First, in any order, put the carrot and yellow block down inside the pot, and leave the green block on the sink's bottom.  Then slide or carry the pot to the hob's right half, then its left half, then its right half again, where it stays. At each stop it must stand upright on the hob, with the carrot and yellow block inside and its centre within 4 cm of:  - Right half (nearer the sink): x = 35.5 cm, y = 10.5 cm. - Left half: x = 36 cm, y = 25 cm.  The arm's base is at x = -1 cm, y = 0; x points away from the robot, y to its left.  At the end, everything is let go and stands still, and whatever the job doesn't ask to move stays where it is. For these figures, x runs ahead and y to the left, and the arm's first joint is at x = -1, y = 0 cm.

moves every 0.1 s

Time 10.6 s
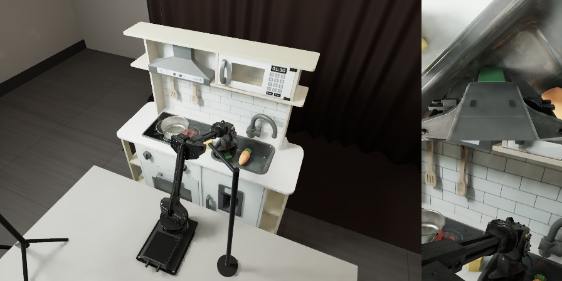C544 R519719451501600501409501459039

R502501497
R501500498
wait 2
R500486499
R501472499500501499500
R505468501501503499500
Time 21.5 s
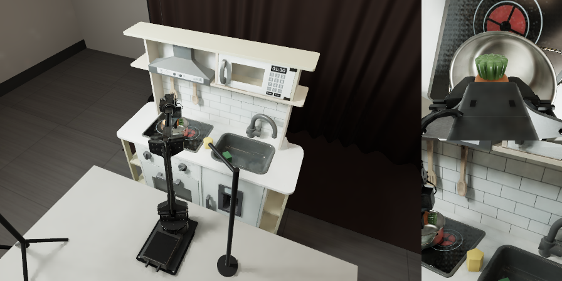C544 R463696477502597525501475597035

R503514502
R503514503
R503514503
R503512502
R502509501
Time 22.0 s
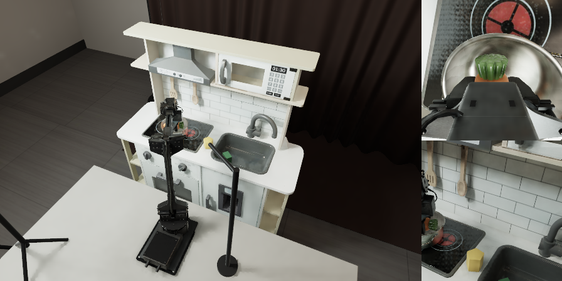C544 R463701478502597525501475597035

R502509501
R502510502
R502510502
R501509501
R501505499499501500514
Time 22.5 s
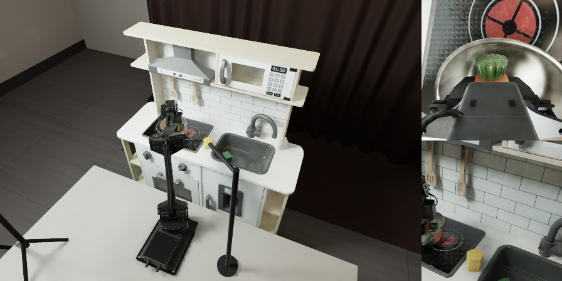C544 R463705479502597525501475597036

R502502499500501500509
R502502500500501500505
R502502499
R502502499
R502501500
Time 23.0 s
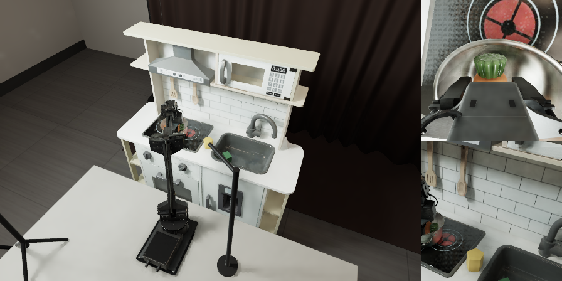C544 R463705479502597524502475597044

R502501500
R502501499
R502501499
R502501500
R502501500
R502501499
R502501500
R502501500
R502501499
R502501500
R502501500
R502501499
R502501499
R502501500
R502501500
R502501499
R502501499
R502501500
R502501500
R502501499
R502501499
R502501500
R502501500
R502501500
R502501499
R502487497
R502473495501500500500
R502462492
R503453490502499500500
R508467488500493500500
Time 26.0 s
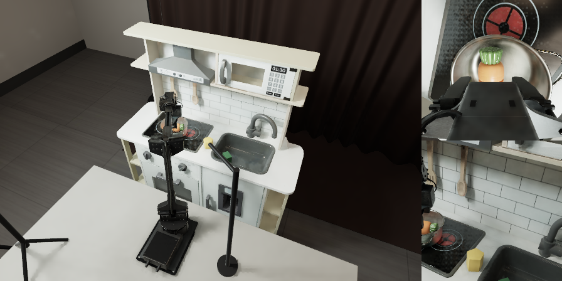C544 R463693476502597524500476597044

R513485486498488500500
R519495486498484499506
R522497487498483498506
R522499487498483498500
R522500487498482498500
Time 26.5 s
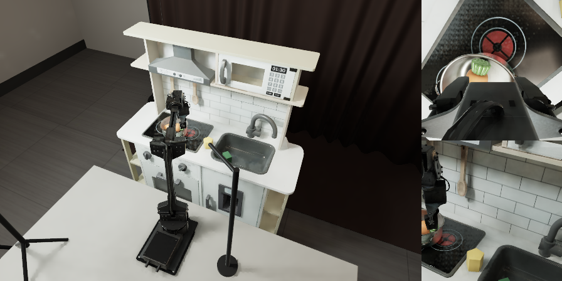C544 R472690471501598521468480593049

R523499486497483498500
R522499486497483498500
R521500487498483498500
R521500487498482498500
R521500487497482498500
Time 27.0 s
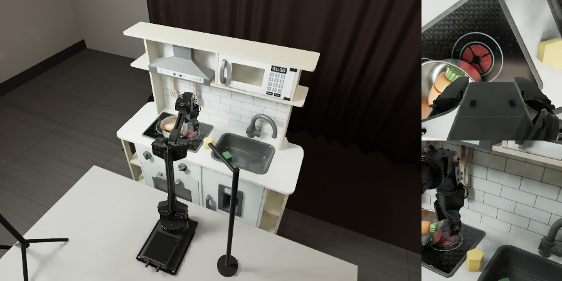C544 R482690466501599517437488577049

R521500486497483498500
R521500486497483498500
R522500486497483498500
R522500486497482497500
R522501486498483497500
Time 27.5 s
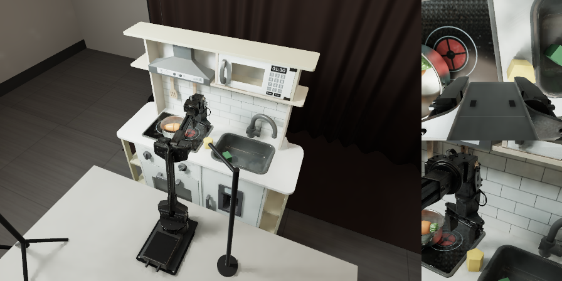C544 R491690462502599512416495553049

R514500490499491499500
R512503492499492498500
R512506493499487497500
R513506493499489498500
R509506495499492499500
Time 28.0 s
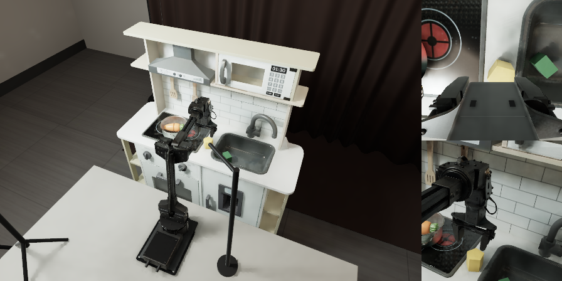C544 R497692458503600509406499533049

R506508497499494499500
R504508498499494499500
R504508497499494499500
R504508497499494499500
R504508497498495499500
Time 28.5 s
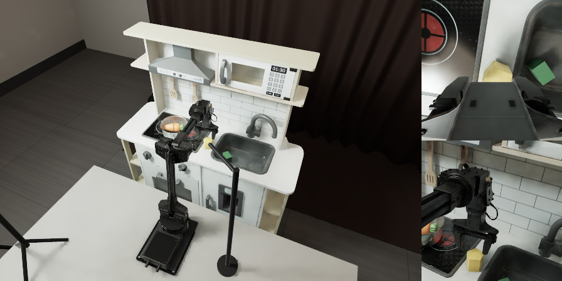C544 R498695458504600508403502523049

R503505498
R503502499
R503502499
R503502498
R503501498
R502501499
R502502499
R503502499
R503502499
R502502499
R502501499
R503501498
R503502499
R502502499
R503501498
R503502498
R502502499
R502502499
R503502499
R503502499
R502501499
R502502499
R503501499
R503502498
R502501499
R504508498
R505514498
R504516497
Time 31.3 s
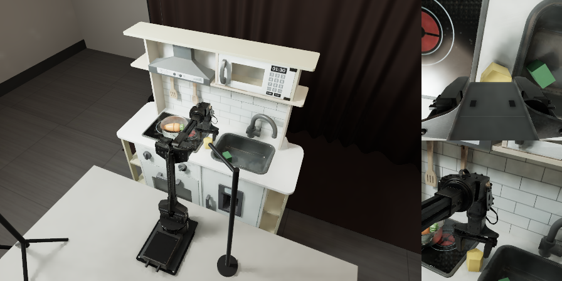C544 R499698458504600509402502522049

R503517497
R503514497
R503511498
R503506498500499501478
R502504498500499501478
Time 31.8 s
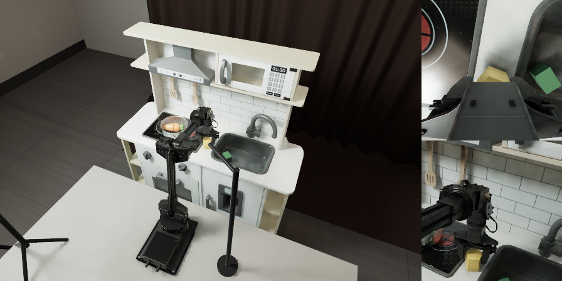C544 R499703457504600508402502521039

R502503498500500501488
R502502498500500500490
R502502498499500500490
R502502498500500501490
R499489499
R495475500
R494460501501497500490
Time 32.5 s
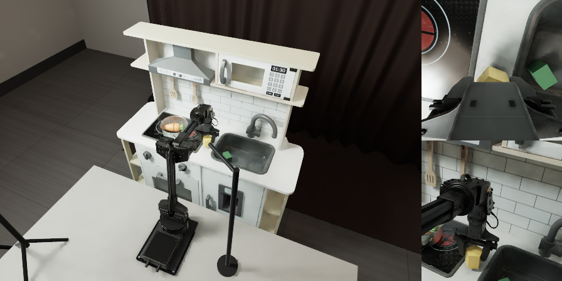C544 R499698457504600506402502521038

R494452502502493500490
R484464507502495500490
R471480512501495500490
R473492510499495500490
R473497510500496500490
